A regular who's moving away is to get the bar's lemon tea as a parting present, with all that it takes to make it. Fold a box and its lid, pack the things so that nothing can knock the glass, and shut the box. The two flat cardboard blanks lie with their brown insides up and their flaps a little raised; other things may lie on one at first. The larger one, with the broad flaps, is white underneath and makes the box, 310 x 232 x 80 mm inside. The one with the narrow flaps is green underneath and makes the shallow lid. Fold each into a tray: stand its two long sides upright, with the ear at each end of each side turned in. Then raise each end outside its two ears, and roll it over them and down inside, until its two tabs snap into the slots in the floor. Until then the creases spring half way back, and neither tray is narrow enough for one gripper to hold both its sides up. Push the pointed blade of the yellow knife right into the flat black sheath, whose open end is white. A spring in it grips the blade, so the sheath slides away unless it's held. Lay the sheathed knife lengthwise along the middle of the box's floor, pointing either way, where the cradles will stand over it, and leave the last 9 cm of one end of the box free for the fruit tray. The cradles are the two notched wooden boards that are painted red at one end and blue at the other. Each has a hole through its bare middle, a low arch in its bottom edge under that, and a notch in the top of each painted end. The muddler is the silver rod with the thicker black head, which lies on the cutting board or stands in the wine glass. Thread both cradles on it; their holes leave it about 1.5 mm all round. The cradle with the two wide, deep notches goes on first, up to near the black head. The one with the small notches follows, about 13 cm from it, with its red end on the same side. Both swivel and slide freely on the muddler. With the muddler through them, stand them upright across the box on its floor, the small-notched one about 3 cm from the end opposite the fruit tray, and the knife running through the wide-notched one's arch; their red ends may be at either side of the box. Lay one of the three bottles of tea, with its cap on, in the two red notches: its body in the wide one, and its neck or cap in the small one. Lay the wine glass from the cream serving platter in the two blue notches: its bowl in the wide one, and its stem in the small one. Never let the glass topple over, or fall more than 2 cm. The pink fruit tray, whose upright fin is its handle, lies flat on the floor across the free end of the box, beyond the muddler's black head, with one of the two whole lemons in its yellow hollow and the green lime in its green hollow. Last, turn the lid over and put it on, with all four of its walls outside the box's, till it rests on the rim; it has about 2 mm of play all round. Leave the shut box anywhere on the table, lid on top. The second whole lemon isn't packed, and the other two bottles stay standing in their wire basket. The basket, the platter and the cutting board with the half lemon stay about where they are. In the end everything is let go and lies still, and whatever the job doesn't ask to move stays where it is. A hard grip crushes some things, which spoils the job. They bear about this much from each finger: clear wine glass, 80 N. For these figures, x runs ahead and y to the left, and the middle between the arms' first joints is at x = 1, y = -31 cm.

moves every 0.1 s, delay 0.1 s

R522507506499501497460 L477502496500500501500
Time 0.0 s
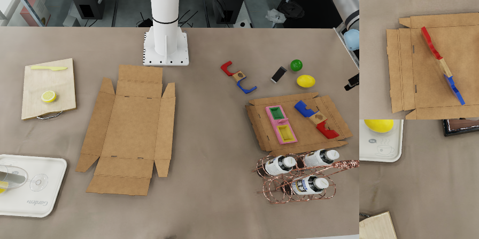C564 R293639336496600499400496501088 L688648361502600504401502488087

R544514511497501495460 L453505492499501502500
R572522518495502491460 L424507487499501503500
R591528523494502489490 L403509482499502504500
R602532527493502487460 L391510480499502505500
R607533529493502486474 L386511480499502505500
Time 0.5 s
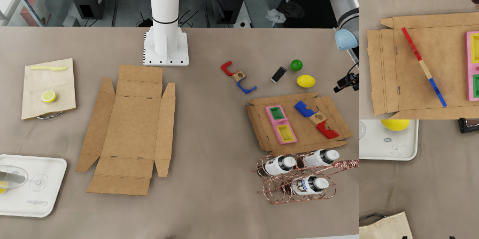C564 R308644339502600496400502503052 L673649359500600503401500488087

R607533530493502486482 L386511481499502506500
R607532530493502486482 L387510481498502506500
R605531529493502487500 L388510482498502506500
R605531529493503487500 L388510482498502505500
R604530529493503486500 L389510482499502505500
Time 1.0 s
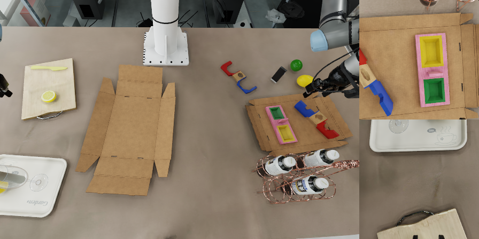C564 R339654347515598488401516504030 L640653353494600502401495490087

R604530528494503486500 L389510482499502505500
R604530528494503486500 L390510482499502505500
R604530528494502486500 L390510482499502505500
R603530528493502486500 L390510482498502505500
R604530528493502486500 L390511482499502505500
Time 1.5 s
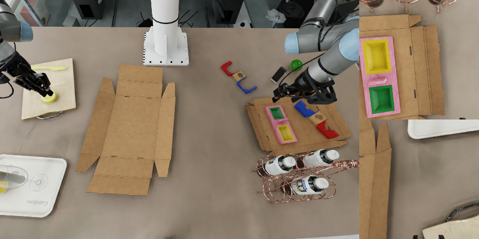C564 R370664355527594481404529505030 L607656347489599501401489492087

R598528526493502487500 L390511482499502505500
R592527525494502488500 L390511482499502505500
R575522521495502490500 L391511482499502505500
R561517517496502492500 L392511482498502505500
R541510511498501495500 L397510483498502505500
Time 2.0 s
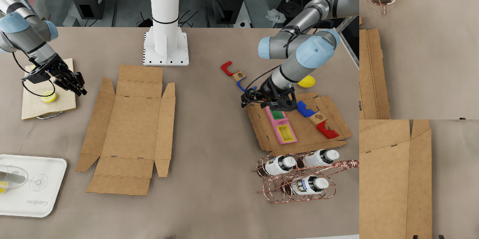C564 R400673363539588473409542504030 L571660341484599500401484494087

R525506507499501497500 L403509484499502505500
R512503503 L419507487499501504500
R502501500 L435506490499501503500
R499501499 L458504494
L478502497
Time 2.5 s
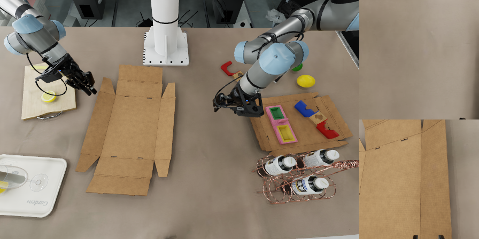C564 R406674364541587472410544505030 L547662337480598499402480496087

L490501499
L496500500
L498500500
hold
hold
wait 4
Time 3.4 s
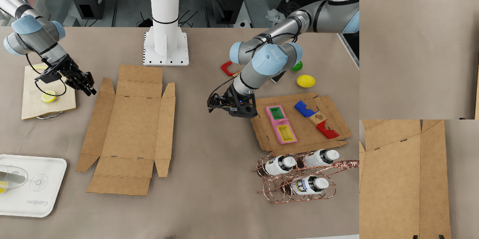C564 R405675364541587472410544505030 L544662337479598499402479496087

hold
R497521505500500496500
R494542510499500492500
R494556512499500490500
R496564512499500489500
R504555505500500491500
R512545498500500495500
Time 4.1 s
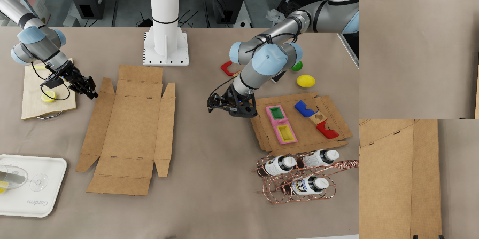C564 R404686366547583471414550505030 L544662337479598499402479496087

R513530496
R511518495
R508509497
R505504498
R504502499
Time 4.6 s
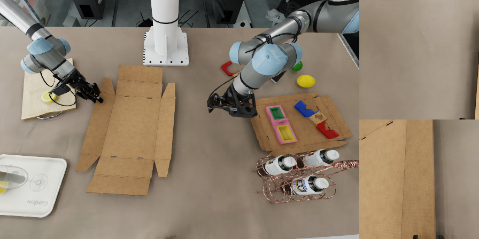C564 R406695365550582471415553505030 L544662337479598499402479496087

R503501500
R502500500
hold
hold
hold
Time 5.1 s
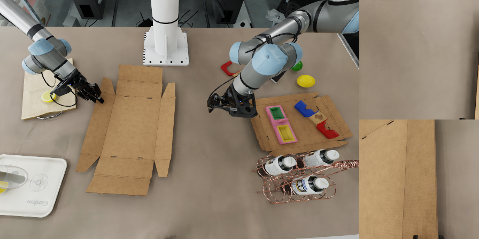C564 R407696365550582471415553505030 L544662337479598499402479496087

hold
R501497500500500500470 L501502498501500498500
R503494500500500500470 L502503496501500497500
R511483500500500500470 L502504495501500496500
R517472499 L502504494500500496500
R520467497500499502481 L502504494500500496500
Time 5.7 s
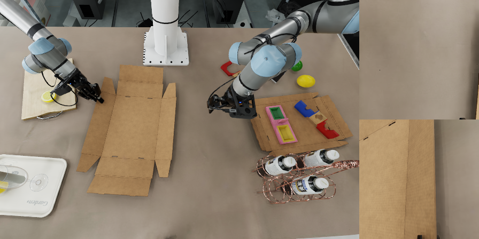C564 R409693365550582471416553505017 L545663336482598500402482496087

R522464494500497504484 L502504494500500496500
R520470487500492509488 L502505495500500496500
R518477480499488513492 L501505495500500496500
R516485475499484516500 L502505495500500495500
R515490471499482517500 L502506494500500495500
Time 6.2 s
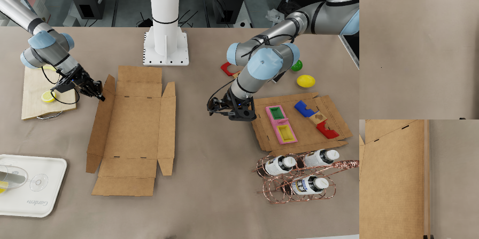C564 R415685363546585474412548500004 L545664334486599499401486495087

R515493469498480517500 L503507493500500494500
R516494468497478517497 L504508491500500493500
R519494467496476517497 L504509491500500492500
R521494466496475516497 L504509490501501492500
R522496465495473516497 L504509490501501492500
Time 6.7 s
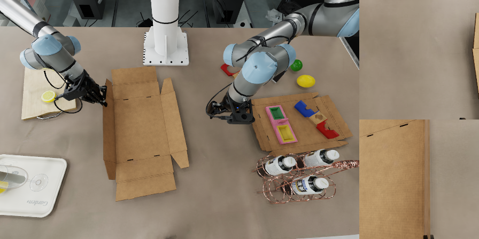C564 R420683354535592480407531479004 L547666332492600499400492495087

R523497464495473515497 L504509490501501492500
R525497465495472513497 L504508491500500492500
R526497466495471512497 L504508491500500492500
R528498467495471510497 L504508492500500493500
R530498468495470508497 L503507492500500494500
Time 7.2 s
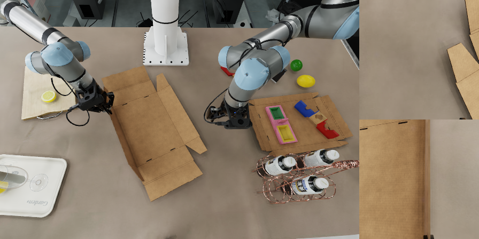C564 R428682342525595484415514449004 L549669329501600500400501495087

R532499470496469506497 L503507493500500494500
R533499471496469505497 L503506493500500494500
R534499473497469504497 L502506493500500494500
R535499474497469503497 L502506493500501495500
R537499476498469502497 L502506493501501495500
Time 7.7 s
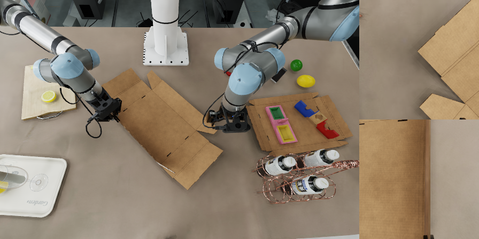C564 R437682335524596488433508426004 L550671327507600500400507495087

R538499478499469501497 L502506493501501495500
R538499480500469500497 L502506494501500495500
R538500482500470500497 L502506494500500495500
R537500485500471500497 L502505495500500496500
R537500488500472500497 L501504496500500496500
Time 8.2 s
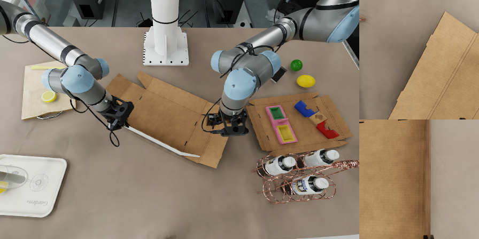C564 R448682328526597495460506409004 L551673325512599501401512495087

R536500491500473500497 L501503497
R535500493500474500497 L500503498
R533500495500476500497 L500502498500501498500
R530500496500477500497 L500502498
R526501498500481500497 L500502497500501498500
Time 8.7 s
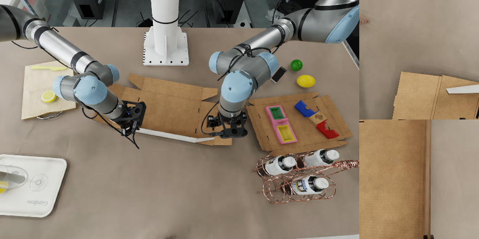C564 R459683326526597502487506401004 L551674324515599501401515495087

R522501499500484500497 L500503497500500498500
R516501500500489500497 L500502498
R511501501501492500497 L500502499
R506501501501495500497
R503501501
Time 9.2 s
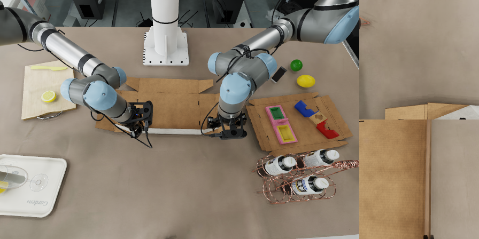C564 R465683326525597506502506400004 L552674323517599501402517496087

hold
hold
hold
hold
hold
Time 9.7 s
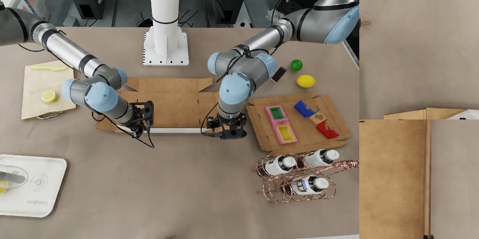C564 R466683326525597508504507400004 L552674323517599501402517496087

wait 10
R500500500
R500501500
hold
hold
L503517505500501499500
L505533510
L506537516
L506535520500502499500
R500502500 L503524530
L499515539
L493507550
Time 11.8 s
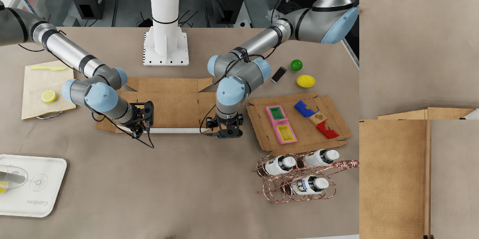C564 R466683326525597508504507400004 L553683328518598501402518497087

L490502558
L486498560497500502500
L484495558495500503500
R501500500 L484493562486501507500
L486492566478502511500
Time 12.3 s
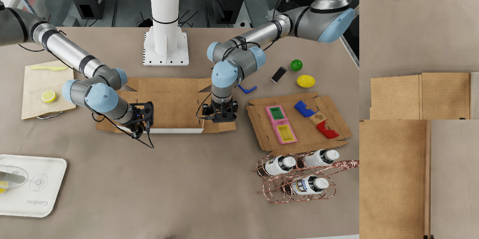C564 R466684326525597508504507400004 L550684344517599498401517497087

L485492581470503514500
L484491594464503516500
L483493602462503513500
R500501500 L483495606463502510500
L484497606465501506500
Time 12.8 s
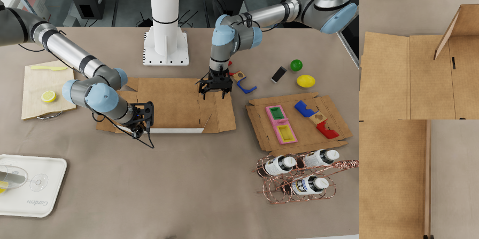C564 R466684326525597508504507400004 L545684369505595468400505498087

L485500605467500503500
L486501598470500501500
L487502591472500500500
L490504575477501500500
R500501500 L491507561482501500500
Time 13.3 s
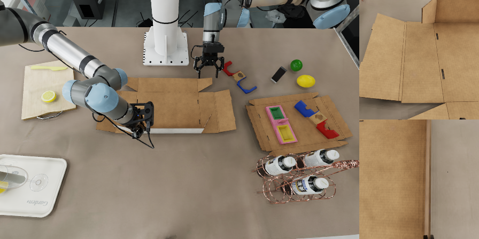C564 R466684326525597508504507400004 L541685399503579439400501497087

L493518542487501501500
L496530528492501500500
L498540512496501500500
R500501500 L499545501
L500536493
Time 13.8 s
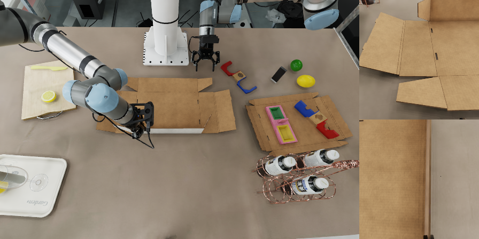C564 R466684326525597508504507400004 L540691412502570429400501497087

L501525487
L502513479
L501505473
L501494472
R500500500 L501486473
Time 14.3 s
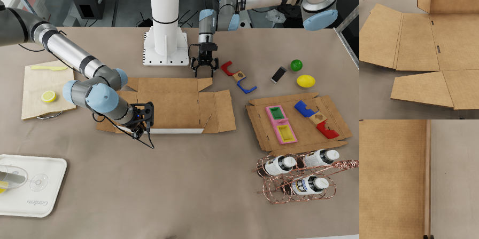C564 R466685326525597508504507400004 L540698407502570429400501498087

R500501500 L501477474
L500470474
L501477482
L503487489
L505501502
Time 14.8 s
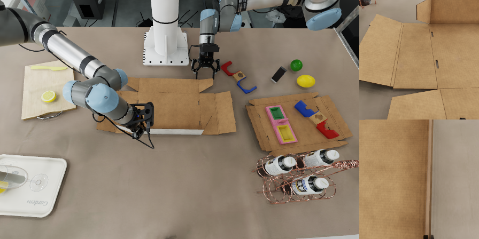C564 R466685326525597507504507400004 L540693400502570429400501498087

L507513512
L513515515
L519514515
R499501500 L529509508
L537505502
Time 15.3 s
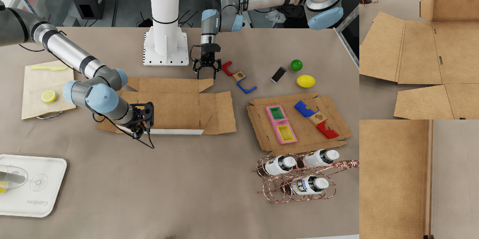C564 R466685326525597508504507400004 L542695403502570429400501498087

L535499496
L530494492
L517484484
L505476477
L493469470
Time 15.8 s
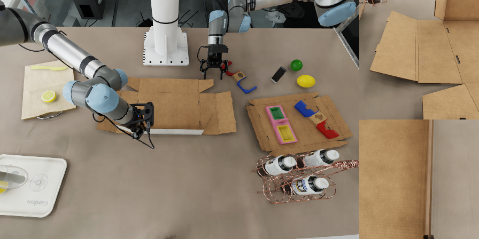C564 R466685326525596508504507400004 L551694402502570429400501498087

L483464466
L477470470
L473477476
L485489488
L497499498
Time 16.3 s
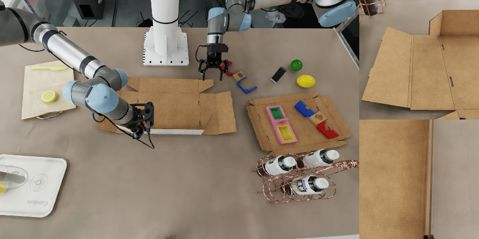C564 R466685326525596508504507400004 L547686393502570429400501498087

L517511510
R499501500 L533520519
L542526524
L545528524
L533521517
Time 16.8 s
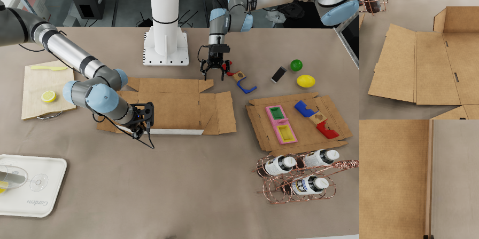C564 R466685326525596508504507400004 L552689396502570429400501498087

L520514510
L510508504
L504504502
L502502500
hold
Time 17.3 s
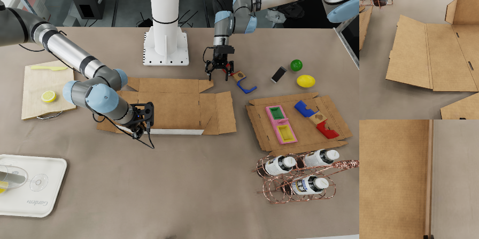C564 R466685326525596508504507400004 L558693399502570429400501498087

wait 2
L483500512508500500500
L464499523515501500500
L450499531521502501500
L442498535524502501500
L451504528522502501500
